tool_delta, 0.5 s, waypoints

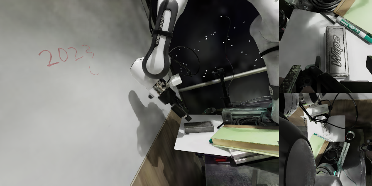R 119 304 594, 43 90 -10, -22 0 -98, 80. Camera 451, -8 19 98, 92 39 0

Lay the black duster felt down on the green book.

R489495569503500501501
